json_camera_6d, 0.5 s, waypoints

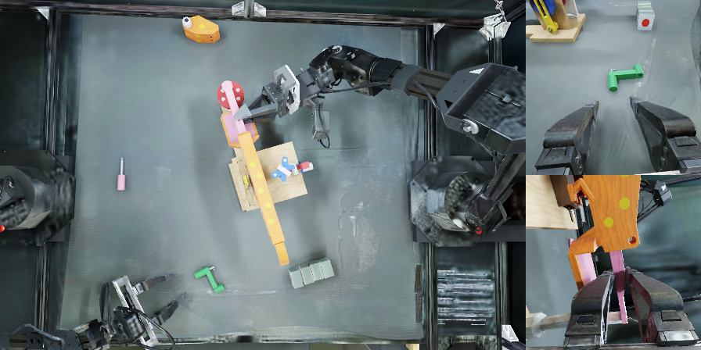R -41 -106 685, -84 54 -10, 0 -19 -98, 13. L -185 239 794, 80 -37 47, 42 91 0, 39. Camera 846, 6 -5 -100
{"right": {"position": [-0.041, -0.106, 0.685], "rotation": [0.546, 0.822, -0.159, 0.001, -0.190, -0.982], "gripper": 0.013}, "left": {"position": [-0.185, 0.239, 0.794], "rotation": [0.427, -0.196, -0.883, 0.418, 0.909, 0.000], "gripper": 0.039}}

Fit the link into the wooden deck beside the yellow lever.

{"right": {"position": [-0.041, -0.106, 0.685], "rotation": [0.546, 0.822, -0.160, 0.000, -0.190, -0.982], "gripper": 0.000}, "left": {"position": [-0.143, 0.220, 0.816], "rotation": [0.429, -0.192, -0.883, 0.416, 0.909, 0.005], "gripper": 0.038}}
